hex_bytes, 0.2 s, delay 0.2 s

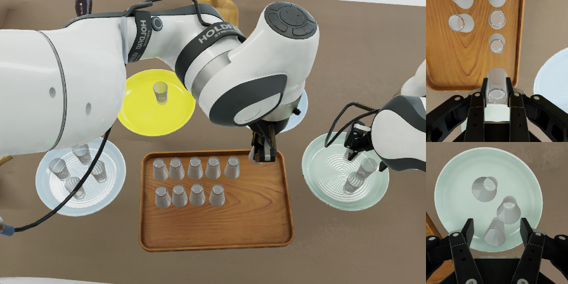R 322 765 387, -11 99 3, 94 11 -32, 62. L 105 740 397, 0 100 1, -4 -1 100, 27. Camera 850, 2 87 49, 100 -2 0

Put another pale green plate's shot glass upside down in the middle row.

8008008008008008004B37FF8047FC800800800FFF
